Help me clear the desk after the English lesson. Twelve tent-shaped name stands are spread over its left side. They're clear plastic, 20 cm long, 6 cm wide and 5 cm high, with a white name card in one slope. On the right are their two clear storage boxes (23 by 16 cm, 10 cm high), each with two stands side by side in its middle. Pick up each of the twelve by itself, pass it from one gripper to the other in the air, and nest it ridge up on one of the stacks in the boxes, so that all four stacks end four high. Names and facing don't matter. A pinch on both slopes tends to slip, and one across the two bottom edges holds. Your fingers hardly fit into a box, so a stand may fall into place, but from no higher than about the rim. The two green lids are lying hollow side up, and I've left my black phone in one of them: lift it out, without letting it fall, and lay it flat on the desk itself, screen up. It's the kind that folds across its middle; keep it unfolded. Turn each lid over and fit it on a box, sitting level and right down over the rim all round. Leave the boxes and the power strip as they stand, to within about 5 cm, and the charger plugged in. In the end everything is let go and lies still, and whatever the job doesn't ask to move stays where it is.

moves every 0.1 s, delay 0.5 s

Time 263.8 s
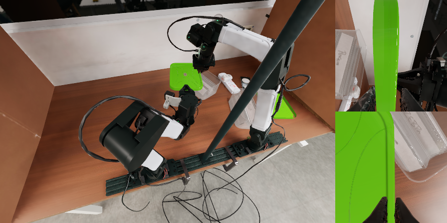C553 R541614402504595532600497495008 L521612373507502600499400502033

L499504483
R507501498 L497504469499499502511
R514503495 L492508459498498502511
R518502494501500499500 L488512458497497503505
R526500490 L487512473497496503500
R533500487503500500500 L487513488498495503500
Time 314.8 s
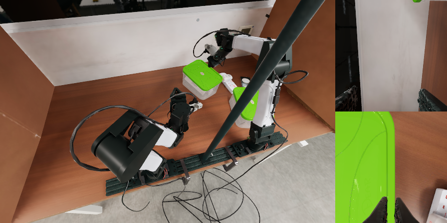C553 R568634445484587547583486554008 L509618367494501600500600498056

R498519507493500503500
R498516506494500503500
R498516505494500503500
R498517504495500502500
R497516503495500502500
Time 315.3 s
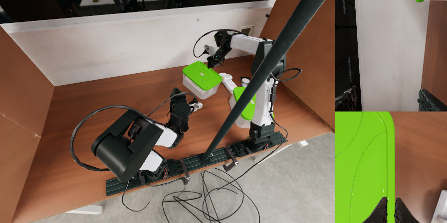C553 R568638446482589541583491556008 L509618367494501600500600498056

R497515501496500502500
R497514502496500501500
R498514501496500501500
R498514502496500501500
R497514502496500501500
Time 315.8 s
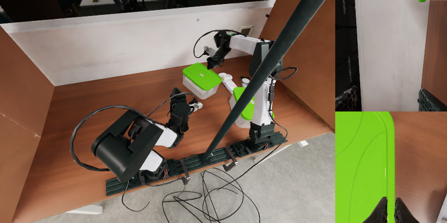C553 R568640447481591537583494556008 L509618367494501600500600498056

R498514502496500501500
R497514502496500501500
R498512501497500502500
R498508501
R498506500
R498505500
R498505500
R498505500
R498505499
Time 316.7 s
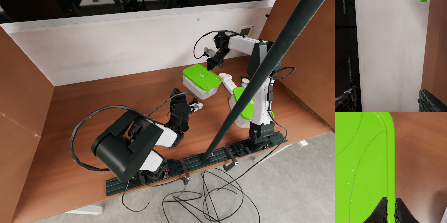C553 R568642447480592535583496556008 L509618367494501600500600498056

R499505499
R499505499
R499505499
R499505499
R499505499
R499505499499500499514
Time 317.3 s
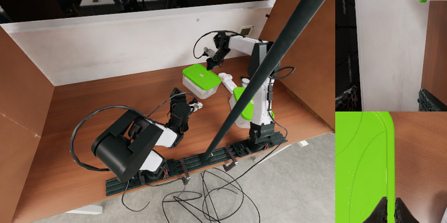C553 R568642447480591535583497556008 L509618367494501600500600498056

R499505499499500499511
R499505497498500499506
R499505496
R500504496
R501504496
R501496496
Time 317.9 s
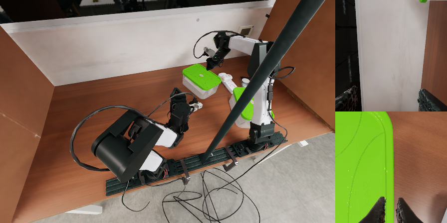C553 R568642448479591536583497556015 L509618367494501600500600498056

R501487496
R497469491500500500540
R493452485501500500540
R485434478504499502540
R478417478509499503533
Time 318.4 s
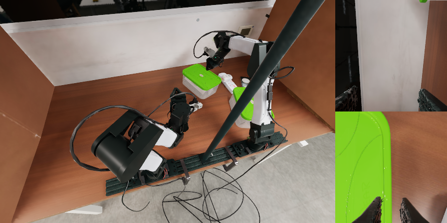C553 R568642448479591536583497555019 L509618367494501600500600498056

R482423486511499504521
R489430496514500504506
R491425490513500504500
R487417477511500504500
R486421482513500504500
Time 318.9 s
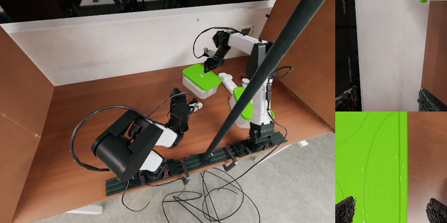C553 R567640441481595523583503555076 L509618367494501600500600498056

R489430492515500504500
R498446496513500503500
R502457497510501502500
R502459497510500502500
R502459497510500502500
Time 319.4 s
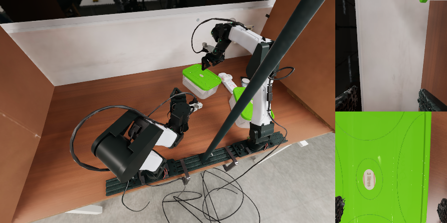C553 R561628434480595522583504556089 L509618367494501600500600498056

R502461497510500502500
R502466497509500502500
R501477498506500501500
R500491500
R499502501
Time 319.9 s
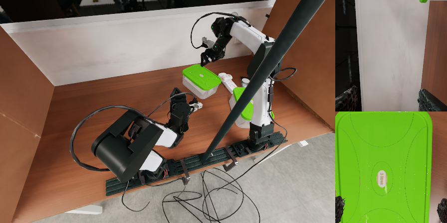C553 R559621433478594526583504556089 L509618367494501600500600498056

R499506500
R499506500
R499506500
R499506500
R500506500
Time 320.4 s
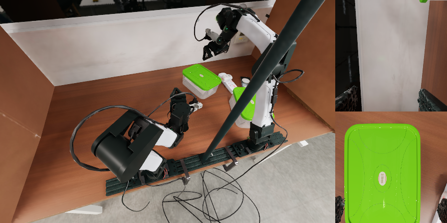C553 R560611433476591535583500556089 L509618367494501600500600498056

R500505500
R500505500
R500505500
R500505500
R500505500
R500505500
R500505500
R500504500
R500504500
R500504500
R500503501
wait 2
R500498501
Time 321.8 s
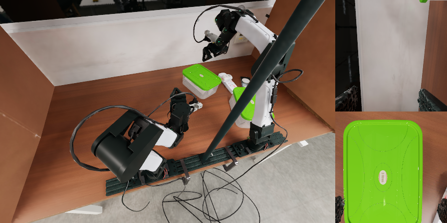C553 R560612433477592533583501556089 L509618367494501600500600498056

done
